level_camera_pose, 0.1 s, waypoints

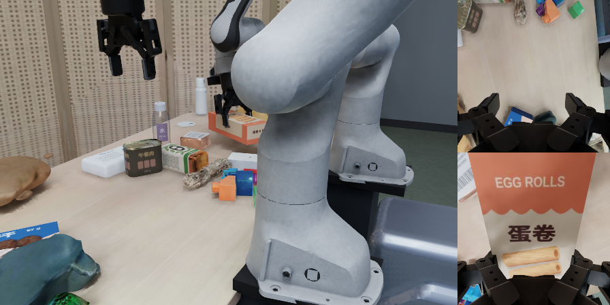R 30 335 1231, 14 96 -23, 84 1 55, 76. L -180 113 762, 5 100 5, 79 -1 -61, 85. Camera 424, 0 33 94, 100 0 0
R508584558514596477584501555076 L455528441505600505579499439085

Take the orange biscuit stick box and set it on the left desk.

R506566554510596473582508557076 L456528447507599515568506427085
